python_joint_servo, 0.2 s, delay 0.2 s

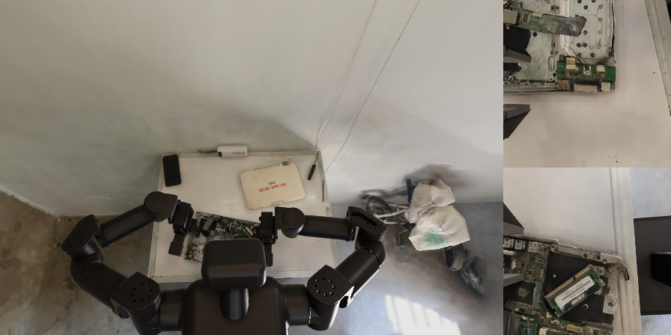R joints -62 -52 90 -132 27 -5 85, 244 -108 57, -5 1 -100, 6 100 1, 41. L joints -62 60 -83 -117 -26 -45 -80, 289 200 56, -6 1 -100, 22 98 0, 43. Camera -3 -30 1266, 44 -3 -90, -3 -100 2
right.servo_j([-1.074, -0.913, 1.570, -2.310, 0.478, -0.086, 1.481])
right.gripper.move(0.041)
left.servo_j([-1.087, 1.042, -1.440, -2.043, -0.460, -0.783, -1.388])
left.gripper.move(0.043)

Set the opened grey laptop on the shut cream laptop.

right.servo_j([-1.034, -0.935, 1.575, -2.349, 0.509, 0.054, 1.486])
right.gripper.move(0.042)
left.servo_j([-1.070, 1.057, -1.438, -2.032, -0.481, -0.760, -1.365])
left.gripper.move(0.044)
